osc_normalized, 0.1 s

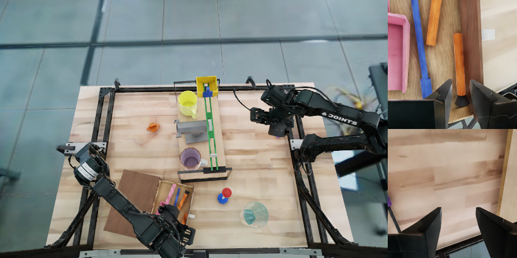R 116 -269 143, 13 31 -94, 5 95 32, 38. L -291 85 59, 9 -30 -95, -30 -92 26, 20. Camera -304 5 1036, 40 1 -92, -1 -100 -2

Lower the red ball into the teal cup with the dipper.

[0.006, -0.128, -0.043, -0.103, -0.024, 0.035, 0.07, 0.000, 0.000, 0.000, 0.000, 0.000, 0.000, 0.51]
